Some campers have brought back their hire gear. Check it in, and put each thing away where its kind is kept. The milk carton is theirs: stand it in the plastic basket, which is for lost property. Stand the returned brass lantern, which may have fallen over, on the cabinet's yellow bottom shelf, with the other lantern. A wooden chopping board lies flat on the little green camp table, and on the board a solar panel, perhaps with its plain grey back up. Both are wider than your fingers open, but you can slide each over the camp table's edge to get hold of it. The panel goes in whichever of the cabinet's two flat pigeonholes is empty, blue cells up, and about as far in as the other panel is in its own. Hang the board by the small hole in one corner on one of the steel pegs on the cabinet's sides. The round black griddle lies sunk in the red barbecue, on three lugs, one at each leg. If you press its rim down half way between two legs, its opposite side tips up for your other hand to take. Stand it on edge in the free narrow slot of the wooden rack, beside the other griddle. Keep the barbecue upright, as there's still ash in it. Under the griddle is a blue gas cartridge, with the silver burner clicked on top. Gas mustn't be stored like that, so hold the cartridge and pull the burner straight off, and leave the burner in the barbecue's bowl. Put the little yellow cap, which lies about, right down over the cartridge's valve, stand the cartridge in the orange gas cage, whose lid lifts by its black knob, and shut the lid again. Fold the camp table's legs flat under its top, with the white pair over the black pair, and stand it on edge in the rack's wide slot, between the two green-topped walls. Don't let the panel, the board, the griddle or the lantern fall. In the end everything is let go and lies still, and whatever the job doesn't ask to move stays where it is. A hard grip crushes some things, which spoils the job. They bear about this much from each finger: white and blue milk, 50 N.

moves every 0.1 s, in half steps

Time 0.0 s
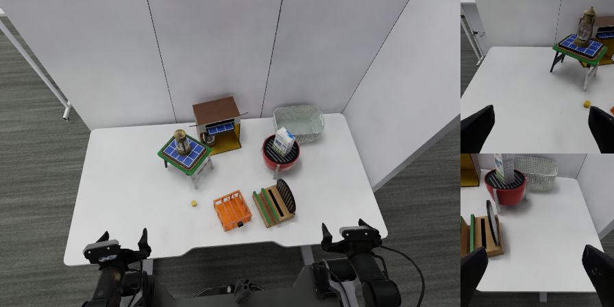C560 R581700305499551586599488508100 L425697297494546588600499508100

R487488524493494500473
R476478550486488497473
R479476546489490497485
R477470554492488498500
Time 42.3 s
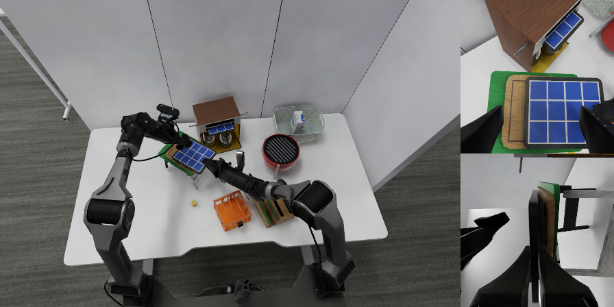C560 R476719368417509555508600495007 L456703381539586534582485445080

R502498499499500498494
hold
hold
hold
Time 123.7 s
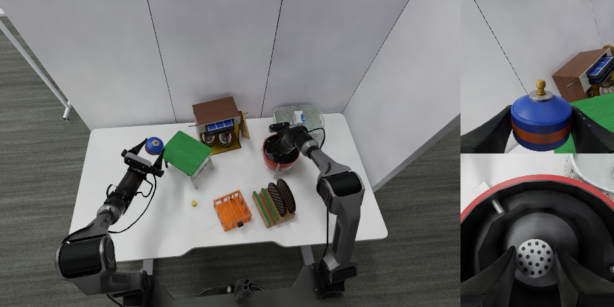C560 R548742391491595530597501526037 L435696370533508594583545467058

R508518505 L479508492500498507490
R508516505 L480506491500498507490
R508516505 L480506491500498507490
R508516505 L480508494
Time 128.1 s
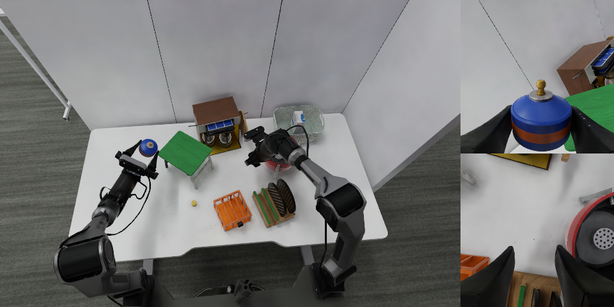C560 R523726374483594528585499553042 L431696369532509594581549468058

R425506473502478503500
R416508469502474503500
R433504475502478503500
R432504473500480504500
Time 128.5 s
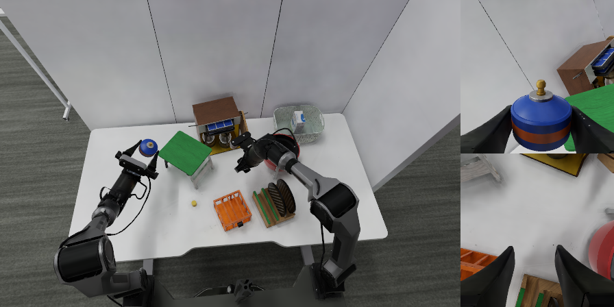C560 R513727369480594526578499563042 L431696369532509594581549468058

R425506468500478504500
R417510464500474504500
R435506469502480503500
R435506469502480503500
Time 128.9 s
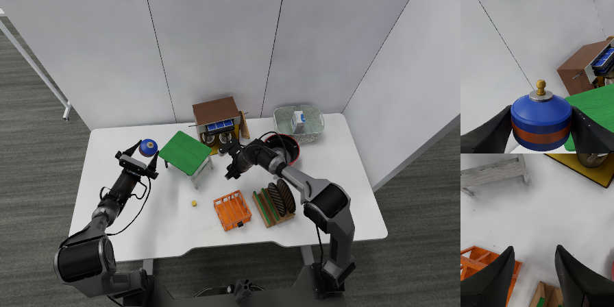C560 R502730364476594524570500571042 L431696369532509594581549468058

R428508466502478503500
R420512460502474503500
R437508466500480504500
R437508466500480504500
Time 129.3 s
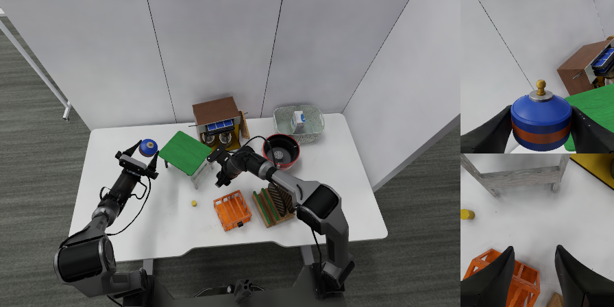C560 R492732359473594522562499579042 L431696369532509594581549468058

R431510460500478504500
R424514455502476503500
R439510462499482503500
R441516461499482503500
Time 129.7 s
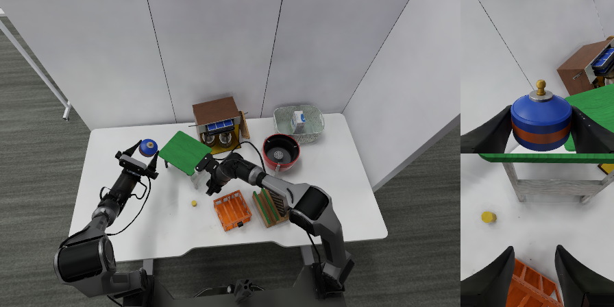C560 R483735353471594519553499585042 L431696369532509594581549468058

R437522458501480502500
R435526455501478502500
R446520460501480502500
R454518467501484502500
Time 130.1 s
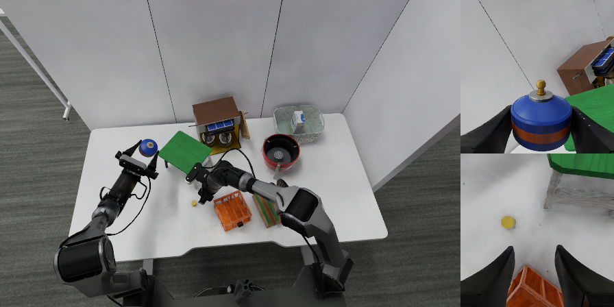C560 R475740347470594516544499590042 L431696369532509594581549468058

R462516472499486503500
R464516475499488503500
R468514478501490502500
R471512480501492502500
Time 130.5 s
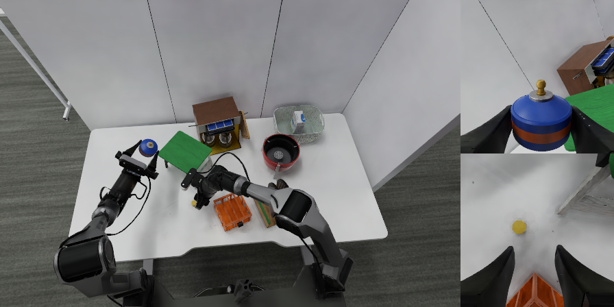C560 R471744344470594514540499592042 L431696369532509594581549468058

R475508482499492503500
R477506486499494503500
R480506486501494502500
R479504485501494502500
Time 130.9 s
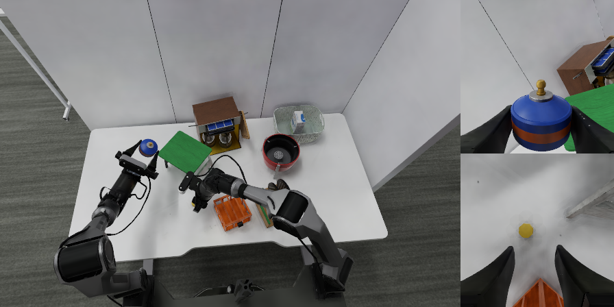C560 R469746342470594514537499593042 L431696369532509594581549468058

R479504485501494502500
R482500490
R487498494
R490496495
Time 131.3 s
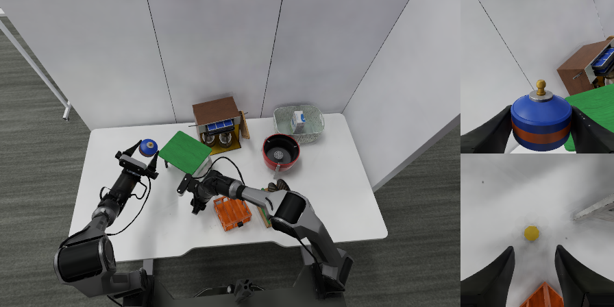C560 R468747341470594513536499593042 L431696369532509594581549468058

R491496496
R491496496
R491496496
R492496495
R493496497
R496498498
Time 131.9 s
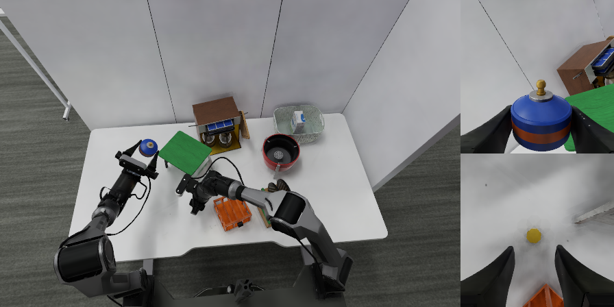C560 R467746340469594514535498593042 L431696369532509594581549468058

hold
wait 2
R496516500498500501500
R491530501
R492526502
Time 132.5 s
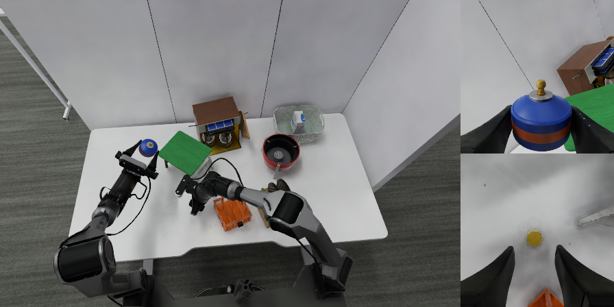C560 R466749340469594513535498594042 L431696369532509594581549468058

R492524502
R490522503499500503500
R489522502
R492516502
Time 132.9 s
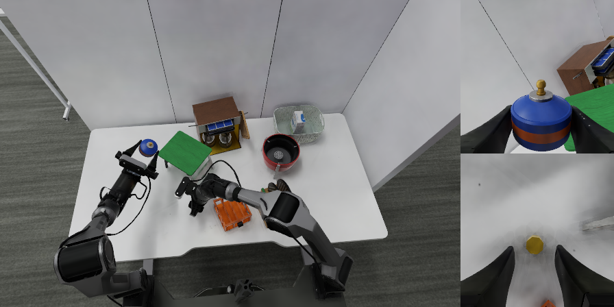C560 R465753341468594513535499594042 L431696369532509594581549468058

R494514501
R494512501
R492514502
R492514502
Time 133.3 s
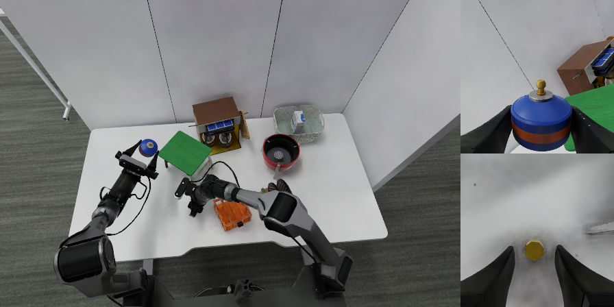C560 R464755341468594513535499594042 L431696369532509594581549468058

R492516502
R494510501
R496504500
hold
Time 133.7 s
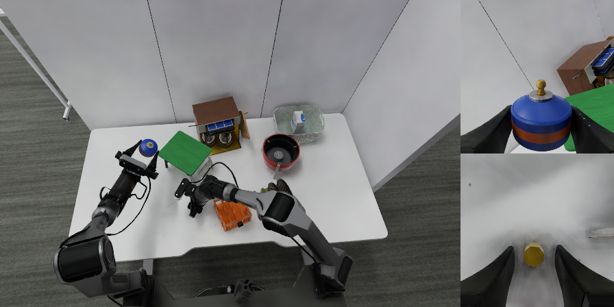C560 R463757341468594513535499594042 L431696369532509594581549468058

hold
hold
R499500498500500500494
R499500498500500500494
R500500500500500500488
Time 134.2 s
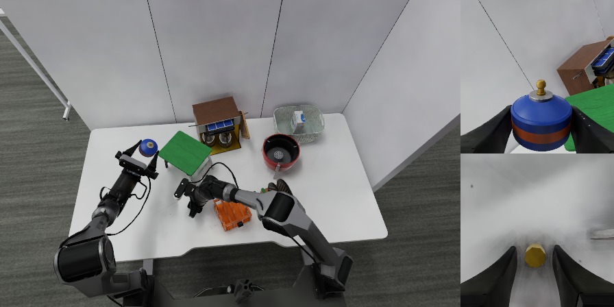C560 R463757341468594513535499594034 L431696369532509594581549468058

R500500500500500500488
R501500502500500500488
R501500502500500500488
R501500502500500500488
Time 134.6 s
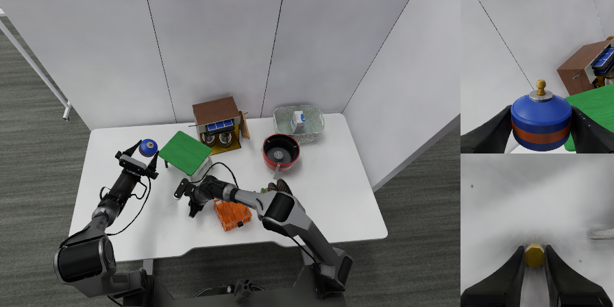C560 R463757341468594513535499594019 L431696369532509594581549468058

R501500502500500500490
R501500502500500500494
R500500500500500500494
R500500500500500500494
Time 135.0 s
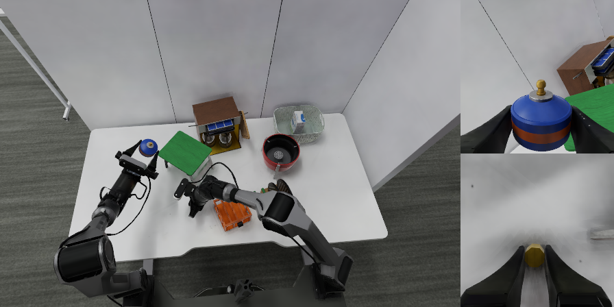C560 R463757341468594513534499594019 L431696369532509594581549468058

R500500500500500500504
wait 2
R502472499
R502442499
R503418501499500503500
R503400505500500507500
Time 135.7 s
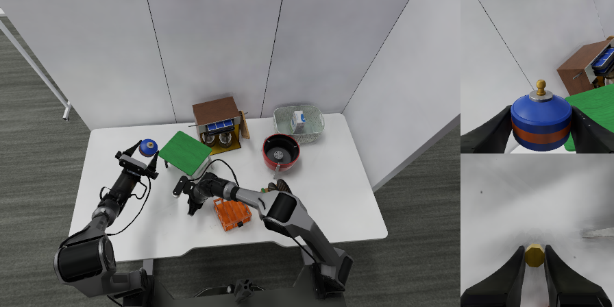C560 R463750341467594513534500594019 L431696369532509594581549468058

R503400505501498509500
R507404508499498510500
R510404513498498513500
R510404513499498514500
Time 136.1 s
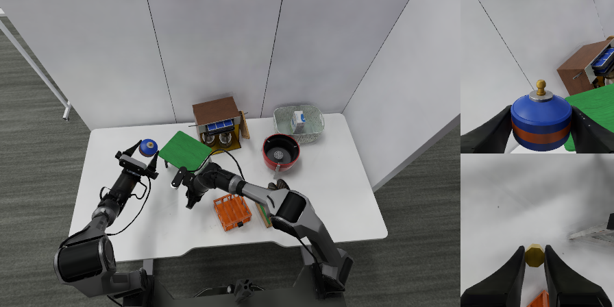C560 R462736343460591512533502594019 L431696369532509594581549468058

R511402514500498516500
R510400513500496516500
R512402512499496517500
R513402511500496519500
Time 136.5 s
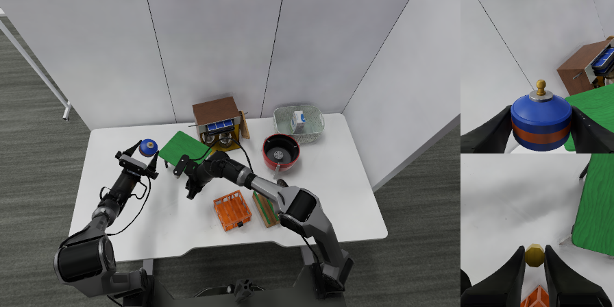C560 R462721346451587511531505595019 L431696369532509594581549468058

R513402511501496521500
R513402511501496521500
R513402511502496522500 L518506491497502502490
R515400510502496522500 L537512480494504501490
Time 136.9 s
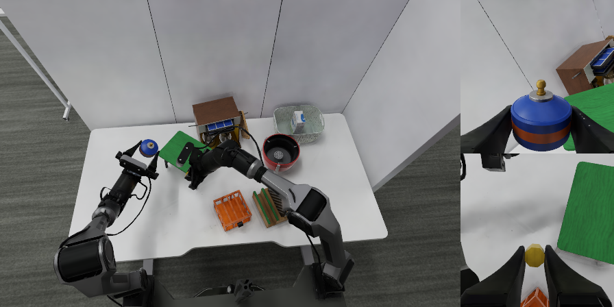C560 R463707348441580511529508595019 L432697368533510594581549467058

R515402510502494522500 L547516474492506502490
R511408507500494523500 L557516463489506502490
R509414506500494523500 L563516457488508503490
R508420505502496522500 L565518456488508503490
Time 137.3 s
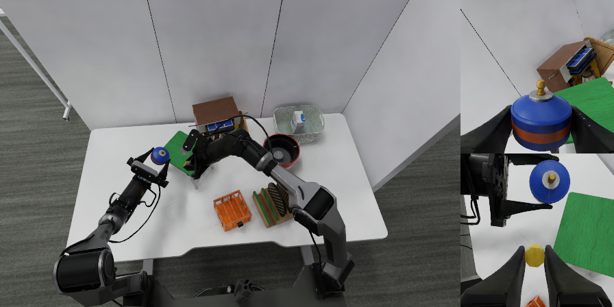C560 R464693351431571510526511596019 L442700362537516591579547460058

R508438502501496518500 L548514466490506503490
R502466499502496511500 L539512472492504502490
R496488498501498506500 L533508473492504502490
R492498498 L531508474492504502490
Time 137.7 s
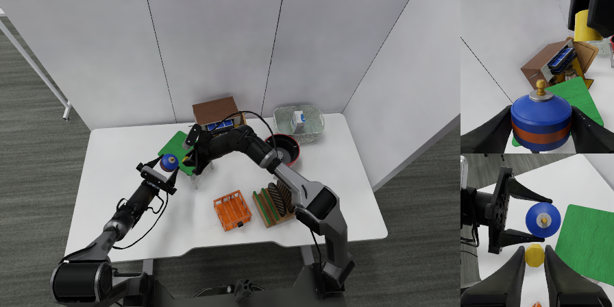C560 R464688352426567510524512596019 L449703357541521589576546455058

R490502499500500504500 L526506477494504501490
R492506498 L521506480495502499490
R493510500 L517504485496502500490
R493514497 L515502486
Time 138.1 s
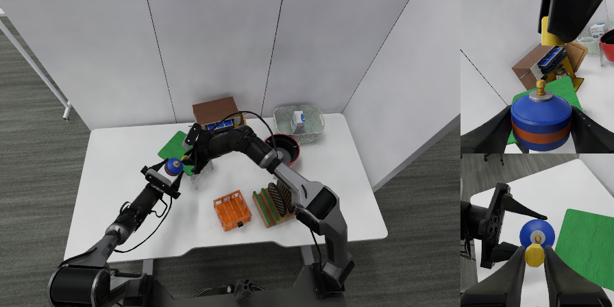C560 R462688352425565511524512596019 L453704354543524587575544451058

R493516497498498501500 L513502487497502502490
R492516495 L513502487
R493516497 L513502487496502500490
R493514497 L508500490
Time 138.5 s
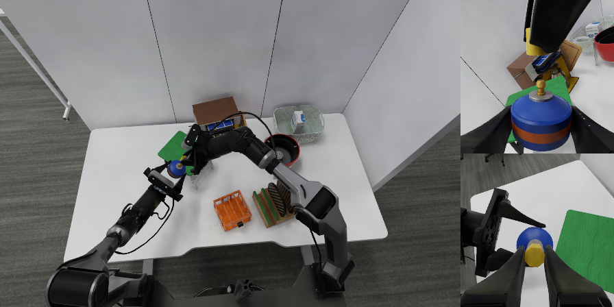C560 R462689353424564511523512597019 L455705353543525587574544450058

R495512496 L504498495
R497510495 L502498496
R500506496 L502496496
R500508496 L502496496
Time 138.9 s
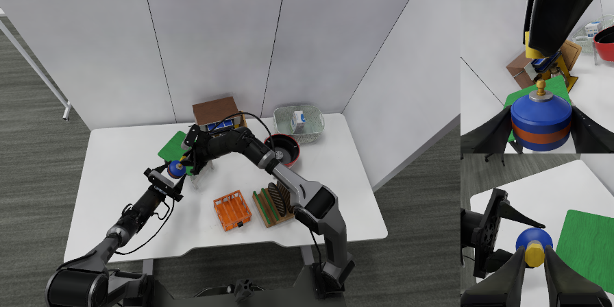C560 R461690353424565510523512597019 L455705353543526586575544450058

R500508496 L502496496
R500506496 L503498498
hold
hold
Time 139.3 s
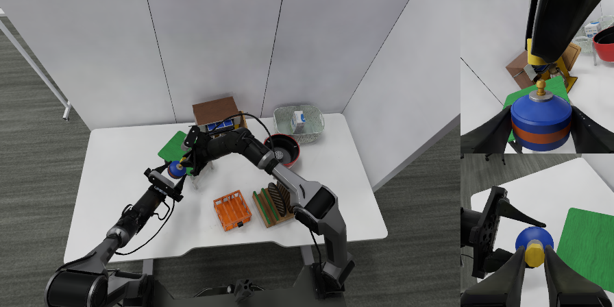C560 R461691352425565510523512597019 L455705352543526586575543449058

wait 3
R497504499
R496510500
R493514500
R493516500
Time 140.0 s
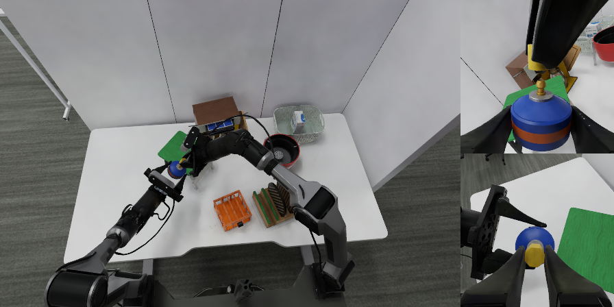C560 R461692352424565510523512597019 L455705352543526586575543449058

R496514500
R497510499
R496512500
R491516501
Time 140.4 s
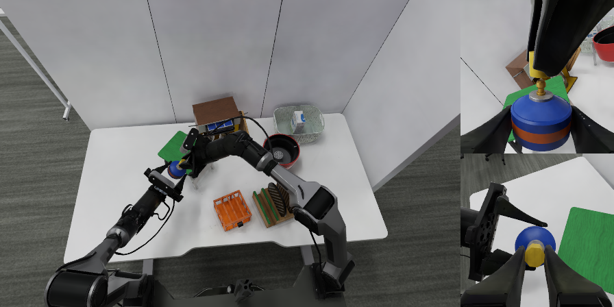C560 R460693352424565510523512597019 L455705352543526586575543449058

R492514502
R491516501
R491516501
R493514500
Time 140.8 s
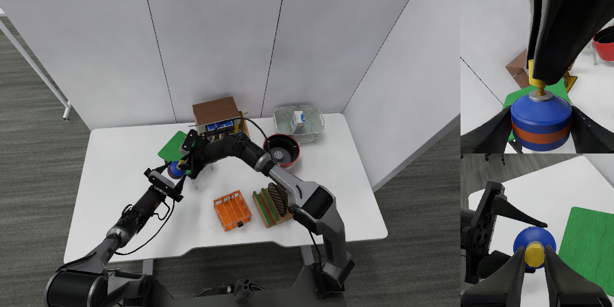C560 R459695352424565510523512597019 L455705352543526586575543449058

R491516501
R488520500 L502496499
R488518500 L502496499
R490516499 L502496499
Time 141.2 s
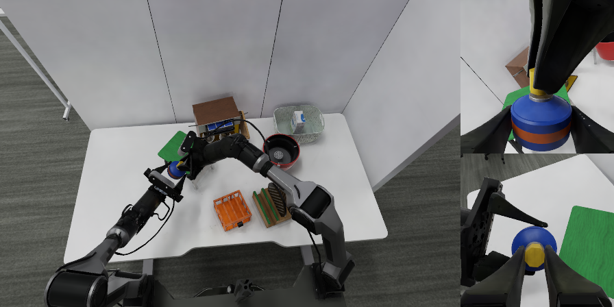C560 R458697352425565510523512597019 L455705352543527586575544449058

R495508499 L502496499
hold
hold
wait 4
R498500501500500500514
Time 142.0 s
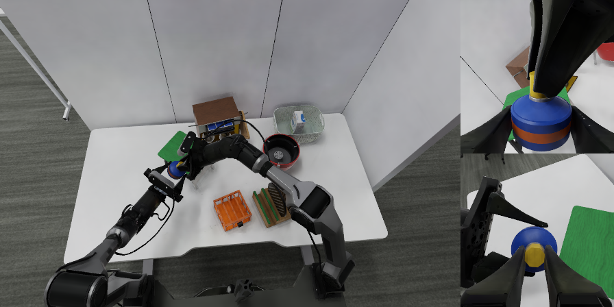C560 R458697352424565510523512597021 L455705352543526586575543450058

R499498503500500500514
R501498502500500500509
R505496504 L498504501
R521478504 L497506502
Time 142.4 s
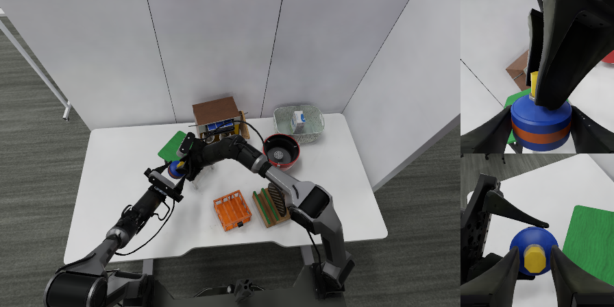C560 R457698351425565509523513597032 L455704352544525586574544449058

R537464503 L497506502
R551450499500502500505 L497506502
R561438496502502499505 L497506502
R574446483500510496500 L497504502
